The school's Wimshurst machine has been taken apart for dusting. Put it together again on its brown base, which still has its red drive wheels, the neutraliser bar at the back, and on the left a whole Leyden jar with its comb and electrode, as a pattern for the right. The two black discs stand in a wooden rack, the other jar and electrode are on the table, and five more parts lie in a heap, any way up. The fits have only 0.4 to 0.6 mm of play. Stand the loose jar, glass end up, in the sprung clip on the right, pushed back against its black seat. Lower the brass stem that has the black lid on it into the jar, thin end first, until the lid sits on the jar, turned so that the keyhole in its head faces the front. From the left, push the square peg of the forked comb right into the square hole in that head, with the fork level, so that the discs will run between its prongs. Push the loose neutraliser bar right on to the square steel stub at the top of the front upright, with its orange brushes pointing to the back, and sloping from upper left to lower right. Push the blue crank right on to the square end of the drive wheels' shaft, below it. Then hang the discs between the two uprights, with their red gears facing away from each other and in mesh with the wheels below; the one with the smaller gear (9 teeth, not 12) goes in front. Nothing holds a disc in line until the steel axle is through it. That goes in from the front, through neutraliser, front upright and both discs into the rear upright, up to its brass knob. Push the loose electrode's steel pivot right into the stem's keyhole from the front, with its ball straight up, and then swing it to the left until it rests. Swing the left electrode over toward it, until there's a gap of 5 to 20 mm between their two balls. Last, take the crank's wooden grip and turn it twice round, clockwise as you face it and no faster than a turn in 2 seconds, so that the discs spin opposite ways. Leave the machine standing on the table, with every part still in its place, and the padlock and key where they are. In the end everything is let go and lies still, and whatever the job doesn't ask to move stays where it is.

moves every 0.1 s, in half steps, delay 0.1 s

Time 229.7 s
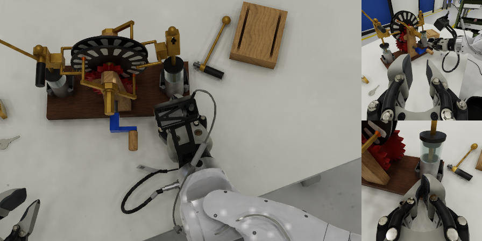C571 R491723337469525592595500532000e583681251 L442690279560497580580499440025e421661165

R501498503
hold
hold
hold
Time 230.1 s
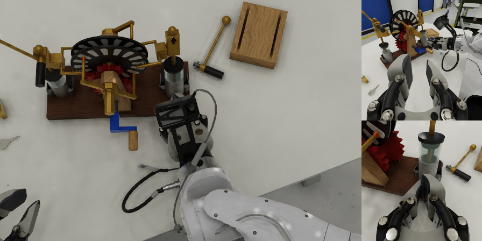C571 R491723338470525592595499531000e583681251 L442690279560498580580499440025e420660165

hold
hold
hold
R502500505
R504502510503500499500
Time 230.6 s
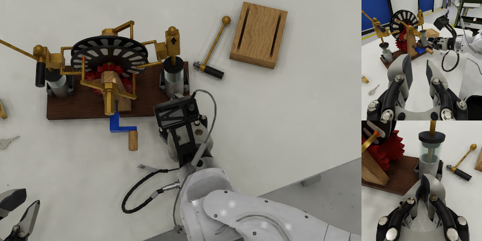C571 R491723338470525592595499532000e583681251 L442690279560498580580499440025e420660165

R503500514
R500498515
R498494514e491506485
R501496513e491508481
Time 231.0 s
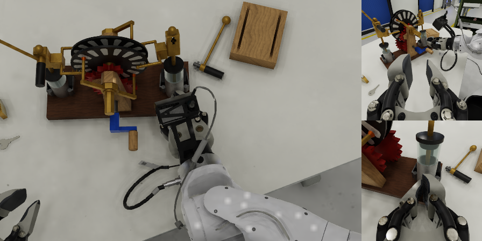C571 R491723340470525592595499532000e582681251 L442690279560498580580499440025e420660165

R504504506
R506504507
R505502509
R506502511
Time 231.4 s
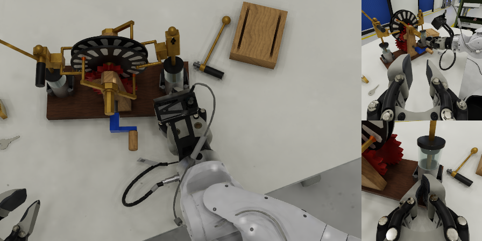C571 R490723341469524592595499532000e580682249 L442690279560498580580499440025e420660165

R506500511e494504489
R508498512e493504486
R508498508
R505500504
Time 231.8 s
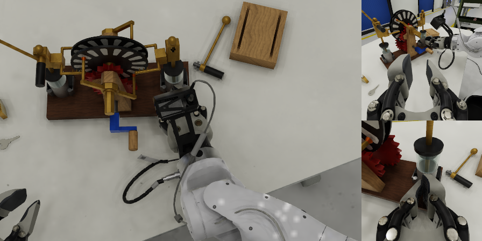C571 R491723342469524592595499532000e579682247 L442690279560498580580499440025e420660165

hold
hold
R505496478
R508494456
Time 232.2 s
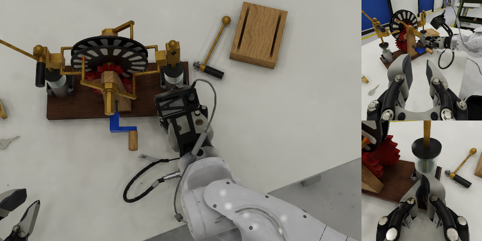C571 R491723342470524592595499531000e580682247 L442690279560498580580499440025e420660165

R508496454506488492500
R510494465514478482500e549502486
R514496486518474477500e547498496
R512500498517476479500
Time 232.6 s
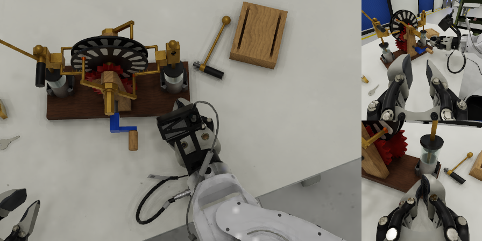C571 R493721335462520590591488541000e588683245 L442690279560498580580499440025e420660165

R512498507517476479500
R505494509517474479500
R507494509520474478500
R507494509520474478500
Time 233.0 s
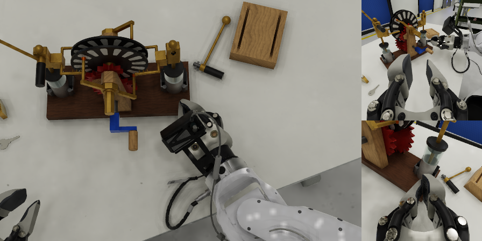C571 R495721335449516585579469553000e596680249 L442690279560498580580499440025e420660165

R508496508520474478500
R509494510520474478500
R509496510518474477500
R511496511520474478500
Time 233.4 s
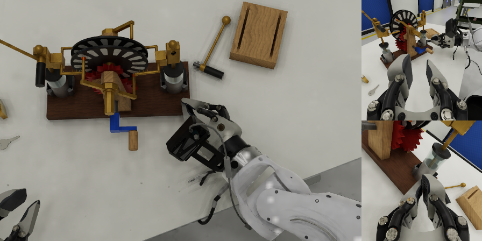C571 R496721336436514575561450561000e602676255 L442690279560498580580499440025e420660165

R510496508520474478500
R510498508518474477500
R509496510520474478500
R510496513520476478500
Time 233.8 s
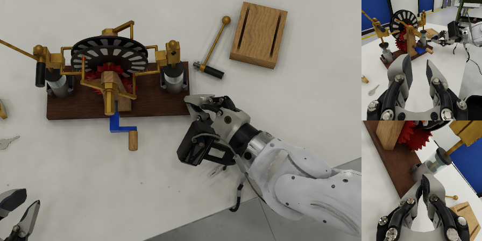C571 R497721337424516564540433563000e607671260 L442690279560498580580499440025e420660165

R511498511520476478500
R511496511520474478500
R511498511518474477500
R511494511520476478500
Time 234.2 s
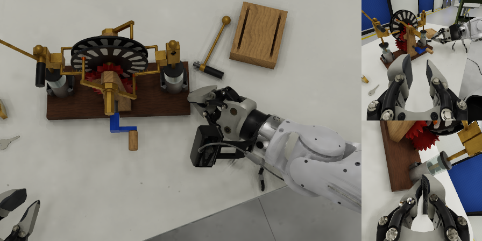C571 R499721338416520551516420558000e610666265 L442690279560498580580499440025e420660165

R511494511520476478500e508480518
R511498511518474477500
R512496514520476478500
R512494514520476478500
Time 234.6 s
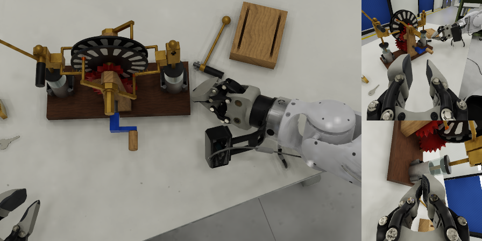C571 R501721339412528538492412547000e612661270 L442690279560498580580499440025e420660165

R511496511518476477500
R510496513520476478500
R510496513520474478500
R511496511518474477500
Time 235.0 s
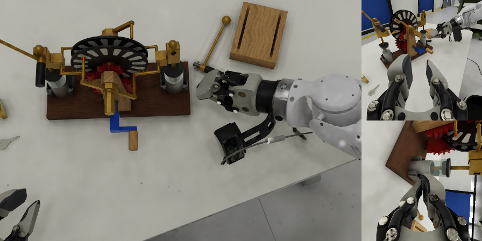C571 R503721341411538526471410531000e611656275 L442690279560498580580499440025e420660165

R512494514519476480500
R510496513519476480500
R510498513520476478500
R507494509520474478500
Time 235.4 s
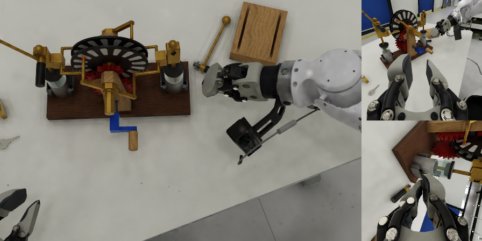C571 R506721343414549515453413512000e610651279 L442690279560498580580499440025e420660165

R507494509518474477500
R506494511518476477500
R506494511519476480500
R507496509519474480500
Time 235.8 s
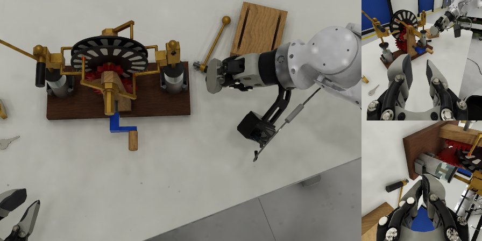C571 R508720344421561507439422490000e607645284 L442690279560498580580499440025e420660165

R507496509520474478500
R506494511520474478500
R507494509517474479500
R507494509517474479500
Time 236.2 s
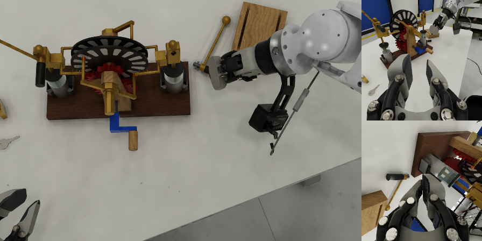C571 R510720346431572502431435468000e603640287 L442690279560498580580499440025e420660165

R506494511520474478500
R506494511520474478500
R507494509519474480500
R507494509519474480500
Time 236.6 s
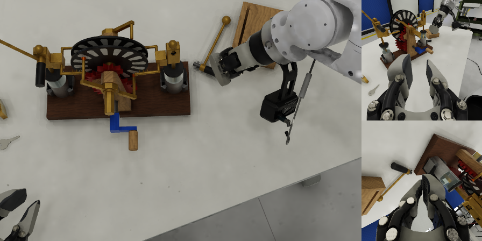C571 R512719348442581500430450449000e599636290 L442690279560498580580499440025e420660165

R509496510520474478500
R507494509518474477500
R508494508517474479500
R507494509519474480500e472452514
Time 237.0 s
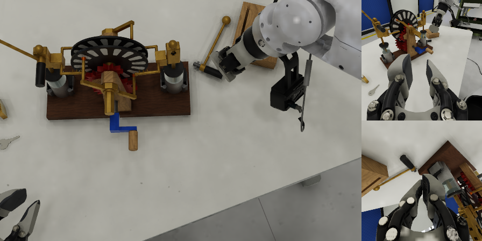C571 R514719350457590503436471428000e594630293 L442690279560498580580499440025e420660165

R508496508520474478500e470446514
R511496511521472476500
R509498510520474478500
R508500508518474477500
